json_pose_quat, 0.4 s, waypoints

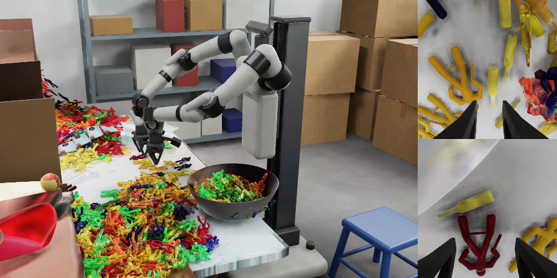R 420 -320 31, 2 1 -100, -14 99 1, 53. L 400 -136 53, 0 0 -100, 41 91 -1, 22. Camera 853 1689 836, -33 -88 -34, -93 36 0
{"right": {"position": [0.420, -0.320, 0.031], "rotation": [0.009, -0.070, 0.997, 0.005], "gripper": 0.053}, "left": {"position": [0.400, -0.136, 0.053], "rotation": [0.002, -0.211, -0.977, 0.002], "gripper": 0.022}}

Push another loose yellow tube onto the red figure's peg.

{"right": {"position": [0.452, -0.321, 0.054], "rotation": [0.084, -0.068, 0.994, -0.027], "gripper": 0.055}, "left": {"gripper": 0.023}}
